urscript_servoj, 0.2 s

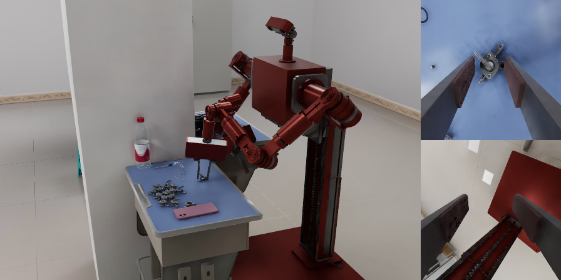R joints 130 -95 23 113 56 -91 -107, 152 12 31, -22 54 -81, 31 -75 -59, 53. L joints -130 -110 157 -83 -32 101 32, 362 -4 22, 3 -20 -98, -93 34 -10, 33. Camera 943 1677 830, -32 -88 -34, -94 34 0
servoj([2.2603, -1.6539, 0.3970, 1.9683, 0.9733, -1.5932, -1.8749]) # right
rq_move(112) # right
servoj([-2.2628, -1.9151, 2.7416, -1.4413, -0.5618, 1.7632, 0.5513]) # left
rq_move(164) # left

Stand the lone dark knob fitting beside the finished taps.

rq_move(178) # left
